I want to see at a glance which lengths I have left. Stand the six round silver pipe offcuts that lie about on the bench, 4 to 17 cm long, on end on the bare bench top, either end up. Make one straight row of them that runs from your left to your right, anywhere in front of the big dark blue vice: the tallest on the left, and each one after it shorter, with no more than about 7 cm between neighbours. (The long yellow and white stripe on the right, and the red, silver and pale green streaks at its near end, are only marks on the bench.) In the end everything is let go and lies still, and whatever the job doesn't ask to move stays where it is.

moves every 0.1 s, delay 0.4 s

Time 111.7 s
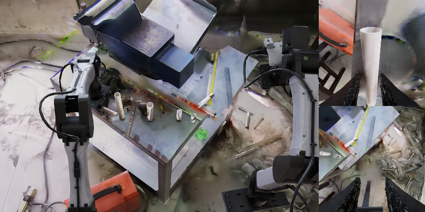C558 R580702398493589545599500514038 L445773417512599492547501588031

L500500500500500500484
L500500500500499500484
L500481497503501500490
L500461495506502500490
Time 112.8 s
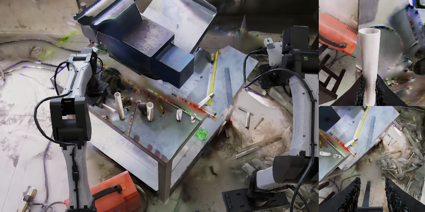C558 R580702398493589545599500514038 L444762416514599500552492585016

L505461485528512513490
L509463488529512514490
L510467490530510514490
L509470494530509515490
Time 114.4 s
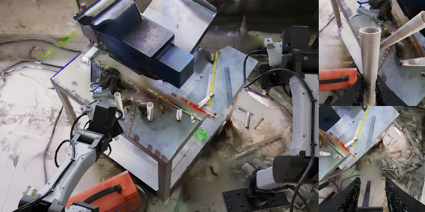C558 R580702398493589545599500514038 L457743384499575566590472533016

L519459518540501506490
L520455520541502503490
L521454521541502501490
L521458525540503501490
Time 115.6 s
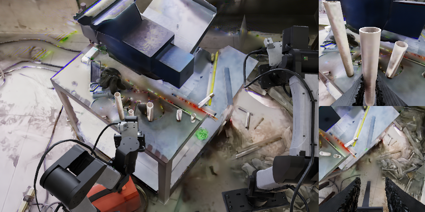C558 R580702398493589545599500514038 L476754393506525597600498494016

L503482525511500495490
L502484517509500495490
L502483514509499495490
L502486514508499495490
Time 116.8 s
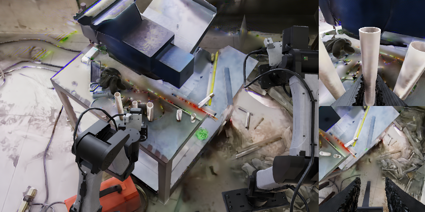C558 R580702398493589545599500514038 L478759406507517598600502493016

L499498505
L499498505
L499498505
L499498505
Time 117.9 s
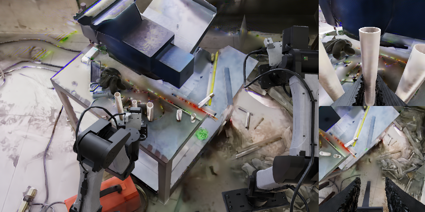C558 R580702398493589545599500514038 L478759407506516599600501494016

L501498501
hold
L500498500
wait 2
R496507510499507502500 L500502500
R493514519499514504500 L500505500499500501490
R486525524495518506500 L500506500
R479533526492520509500 L500507499
R482528521492517508500 L499507499
R481527520492518509500 L499507498498500501522
R479527521491518509500 L499507498498500502522
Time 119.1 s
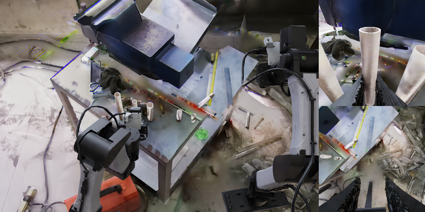C558 R579703400494589544600503508038 L478759408506515599600501494016

R481524517492514508500 L499507498498500502518
R479527518491515508500 L499505498
R476527518492515509500 L499503498
R477524516493513508500 L499502498
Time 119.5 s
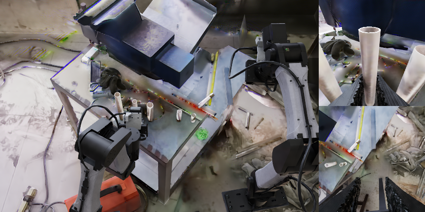C558 R573712406493593536599510492038 L478759408506515599600500494028

R475528518491514509500 L500497494
R474531518490515509500 L500492490500501500500
R474528516491513509500 L500490489
R472529517492514509500 L501480485503502498500
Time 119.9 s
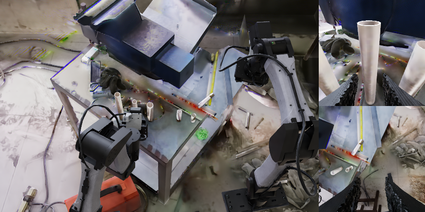C558 R568720411492596528596515478038 L478760408506516599600501494037

R471528518492515509500 L502473483505502497500
R472525516493514508500 L503473483505503498500
R471529517491515508500 L501480478501502499500
R470529517491516509500 L497487474497500501500
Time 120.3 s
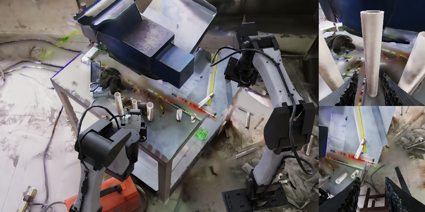C558 R563730416490598520592517464038 L477761406506519598600502494037

R472524515492515508500 L495493474496499502500
R471528514490516509500 L493496476493497504500
R469529514489517509500 L490500476491495505500
R473524512490514508500 L491500479492495505500
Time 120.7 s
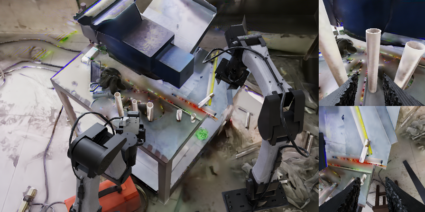C558 R557740420487598513585517450038 L476757401508517598600502492037

R477529509489512506500 L487499474487493508500
R481531506489511505500 L483501468482491512500
R487534500488508502500 L480489464479491512500
R492536492486505500500 L478484465477491512500
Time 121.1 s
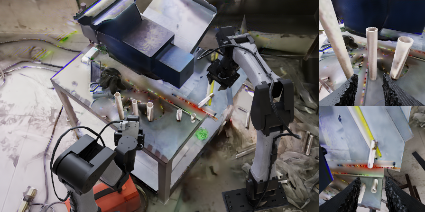C558 R551749425483598506575517436038 L476754394508523597600504491037

R493524491489502500500 L476482470474492511500
R493512492493501501500 L473484471471495511500
R493504494495500501500 L468485473469498510500
R493502494496500501500 L465484473468502508500
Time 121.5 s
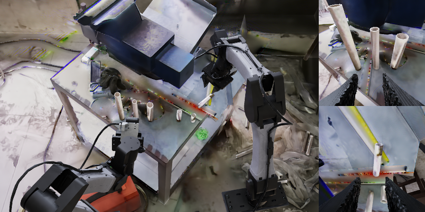C558 R548759427481598499568512427038 L474749387503535594599509494037

R493502494496500501500 L472492476475502506500
R493503493496500501500 L476490477478504503500
R494503493496500501500 L475486479480506500500
R496502493496500501500 L473476485483505498500
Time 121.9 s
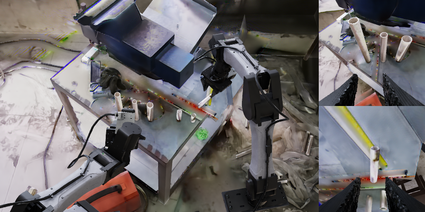C558 R548763427482598495567509426038 L468738383496554584599514496037

R498502494496500500500 L473470487486504496500
R500501496 L475473485485505495500
R501500497 L475478485485505494500
R501500498 L475480482485503494500
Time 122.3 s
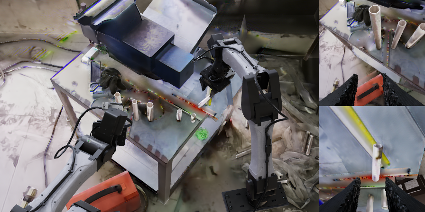C558 R546763427481598494567509426038 L458734380494571570599514494037

L476480478486502493500
L476478477486501493500
L475476475487499493500
L477476474488498494500
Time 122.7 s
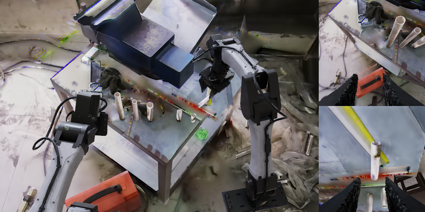C558 R546763426481598492567507426038 L446724380496579562600508497037

L478476472488497494500
L489484477491499496500
L491485479492500497500
L492486481493500498500
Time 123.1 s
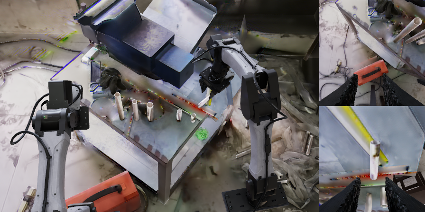C558 R546763425481598491567506426038 L435716377497585552600501503037

L488481484495498499500
L492484486497499499500
L496488490499500499500
L497490493500501500500
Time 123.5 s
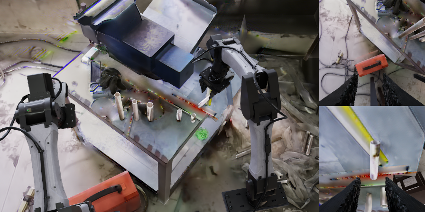C558 R546763425481598491567506426038 L428710373497589545600499509037

L497489497
L497489499501501501500
L498489499502500501500
L498490498
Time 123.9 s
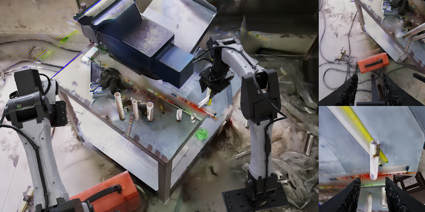C558 R546763425481598491567506426038 L423706371495590543599499513037

L496489498502500501500
L496489499
L499492498
L502494496
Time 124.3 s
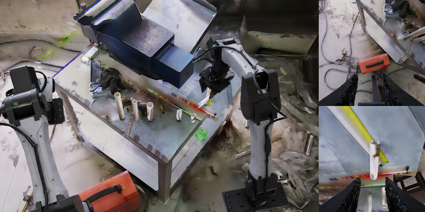C558 R546763425481598491567506426038 L421704372494590544599500514037

L503495495
L503495495
L503495495
L502495496
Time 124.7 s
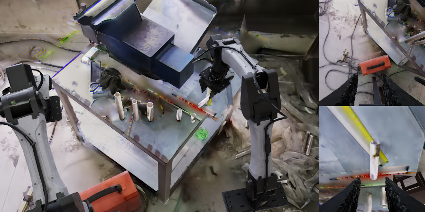C558 R546763425481598491567506426038 L420703373493589545599500515037

L502496497
L502497498
L502499498
hold
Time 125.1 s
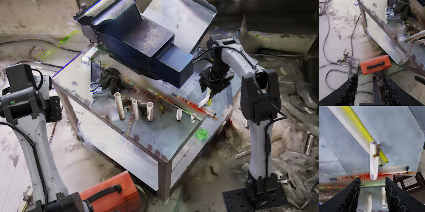C558 R546763425481598491567506426038 L420702373493589545599500515037

hold
hold
hold
hold
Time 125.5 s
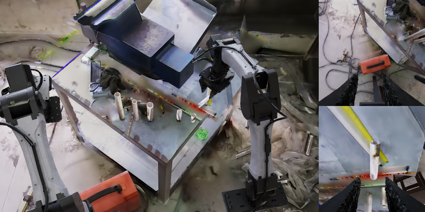C558 R546763425481598491567506426038 L420702372494589545599500514037

hold
hold
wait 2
R498509500499501500500
R497516501497501500500
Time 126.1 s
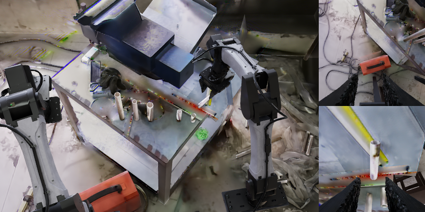C558 R546763425481598491567506426038 L420701372493589546599500514037

R497517501
R497518501497501500500
R496514502498501500500
R496512503
R496510503499501500500
R497510502499500500500
R497509501498500500500
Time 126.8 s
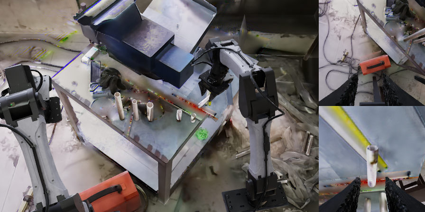C558 R546768425482598487567502426038 L420701372493589546599500514037

R497510500
R497508499
R498506498498500500491
R498506499499500500491
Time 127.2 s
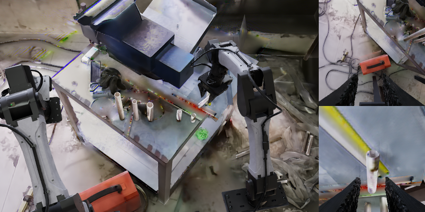C558 R546771425483597485567500426038 L420701372494589545599500514037

R497506499499500500495
R498505499
R498503499
R497503499
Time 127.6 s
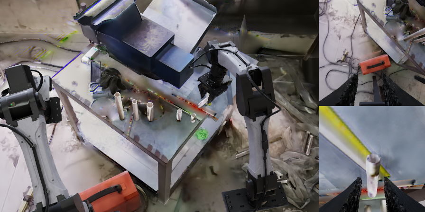C558 R546773425483597484567499426032 L420702371494589545599500514037

R497503499
R497503499
R498503499
R499503500
R500502500
hold
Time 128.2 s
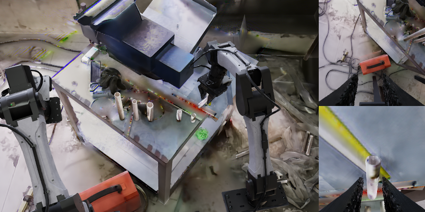C558 R546774425483597483567499426030 L420702371494589545599500514037

hold
hold
R500501499499501500470
R500501499499500500470
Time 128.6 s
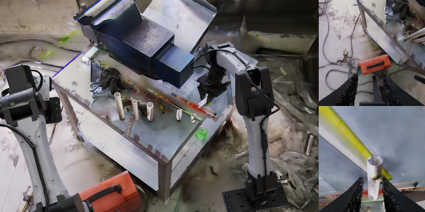C558 R545774425483597483567499426030 L420702371494589545599500514037

R501501498499500500485
R500500498499500500485
R500500498499500500485
R501483499503500500490
R502465499507500501490
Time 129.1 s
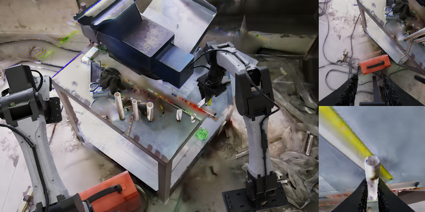C558 R545774425483597483567499426015 L420702371494589545599500514037

R500456509516498500490
R499447520523496498490
R495445527530497497490
R493450531532498496490
R493454525533499495490
R493454523534501495490
R492451518536502495490
R491447518538502496490
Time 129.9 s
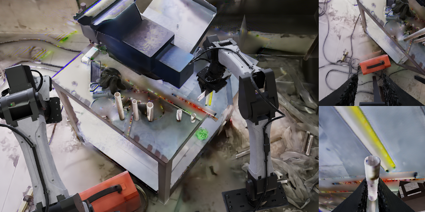C558 R544765428484599498569510428015 L420701372494589545599500514037

R490446517539503496490
R490445517539504496490
R490446515539504496490
R490445513540504496490
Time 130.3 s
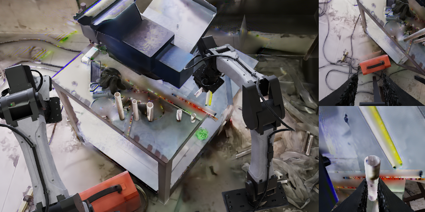C558 R541758429489598519571521433015 L420701372494589546599500514037

R491444511540504497490
R490441510540505497490
R489440508541505497490
R489439506541505497490
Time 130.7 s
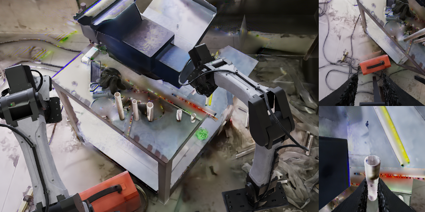C558 R536751427495590544574533442015 L420701372493589546599500514037

R489440502541505497490
R489439501541505497490
R488441499540504496490
R487443496539505496490
